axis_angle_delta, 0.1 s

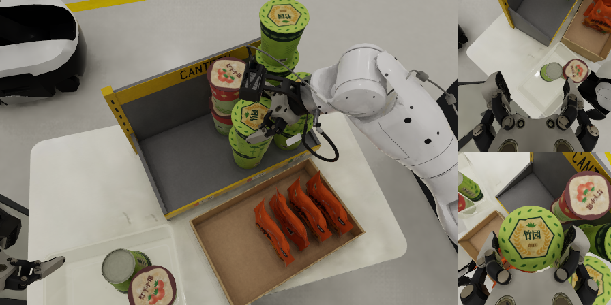R 552 -95 309, 33 62 -71, 88 -48 -1, 115. L 409 356 298, 47 -53 -70, -75 -66 0, 103. Camera 196 63 897, 44 -13 -89, -28 -96 0

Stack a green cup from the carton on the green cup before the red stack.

right position: 2.5 -0.9 0.3; rotation: -0.01 0.00 -1.00 2.0; gripper: 7.4
left position: 0.0 0.0 0.0; gripper: 10.3
